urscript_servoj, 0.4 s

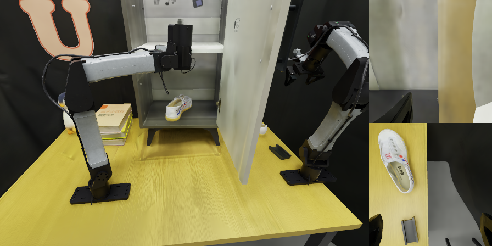R joints -13 77 98 -83 -5 -12, 274 -446 306, 48 -2 -88, 0 -100 2, 98. L joints -67 91 93 -5 -63 -90, 301 76 440, 100 -7 -2, 2 -4 100, 51. Camera -475 141 550, 87 -8 -49, -10 -100 -1
servoj([-0.2275, 1.3360, 1.7145, -1.4550, -0.0893, -0.2044]) # right
rq_move(0) # right
servoj([-1.1681, 1.5804, 1.6144, -0.0835, -1.0992, -1.5766]) # left
rq_move(122) # left

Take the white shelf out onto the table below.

servoj([-1.1676, 1.5958, 1.6605, -0.0894, -1.0716, -1.5760]) # left
rq_move(131) # left
